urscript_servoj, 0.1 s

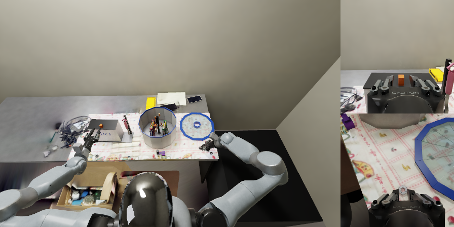R joints -136 -29 71 81 67 -8 -36, 527 -318 12, 28 44 -85, 85 -53 0, 21. L joints 89 17 -25 -104 -101 -28 -9, 603 439 240, 98 -9 -20, -9 -100 0, 39. Camera -51 -62 1164, 64 -2 -77, -5 -100 -2
servoj([-2.3797, -0.5124, 1.2346, 1.4065, 1.1607, -0.1410, -0.6294]) # right
rq_move(203) # right
servoj([1.5508, 0.3051, -0.4318, -1.8218, -1.7597, -0.4940, -0.1564]) # left
rq_move(156) # left

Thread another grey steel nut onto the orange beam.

servoj([-2.3084, -0.4877, 1.2380, 1.4439, 1.1485, -0.1963, -0.6616]) # right
rq_move(255) # right
rq_move(154) # left
